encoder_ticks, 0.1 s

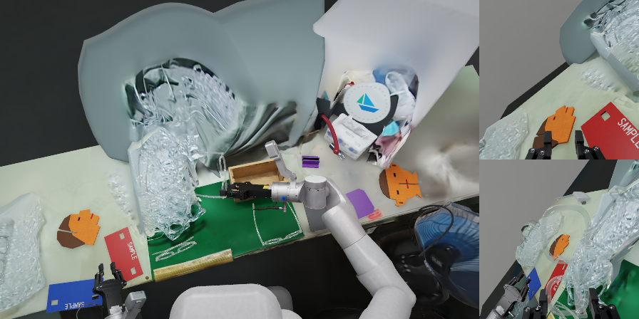R joints 26 33 -34 -92 75 46 30, 434 7 198, 17 97 -18, 63 -25 -73, 46. L joints 68 28 -4 -122 16 -8 43, 247 376 98, 96 28 -7, 17 -74 -65, 27. Camera 73 -12 1133, 44 -2 -90, -6 -100 -1
2346,2429,1664,1001,2901,2567,2393,46,2823,2369,2007,664,2225,1952,2534,27

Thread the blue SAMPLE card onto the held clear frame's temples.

2346,2429,1664,1001,2901,2567,2393,0,2915,2272,1946,677,2336,1986,2493,26
